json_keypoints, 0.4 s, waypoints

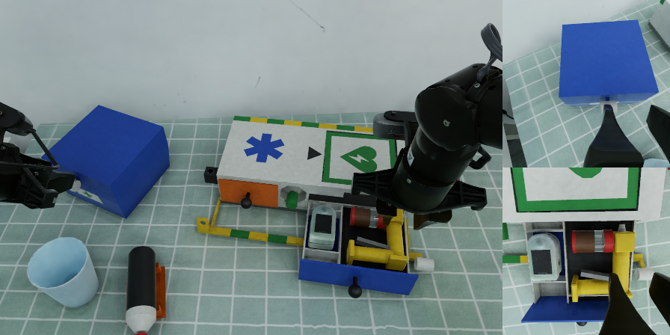R 325 -153 98, 17 -3 -99, -19 -98 0, 31. L 385 312 131, 62 -32 -72, -50 -86 -5, 39. Camera 10 22 557, 66 3 -75, 0 -100 -4
{"right": {"points": [304.8, -149.0, 216.6, 330.0, -127.3, 98.5, 320.1, -177.7, 98.2]}, "left": {"points": [310.7, 349.7, 217.6, 370.2, 286.4, 129.8, 399.7, 337.0, 132.8]}}

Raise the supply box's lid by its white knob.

{"right": {"points": [305.0, -149.0, 216.1, 330.3, -127.1, 98.0, 320.3, -177.8, 97.7]}, "left": {"points": [310.4, 366.0, 202.9, 371.8, 300.3, 118.0, 399.2, 353.5, 117.7]}}
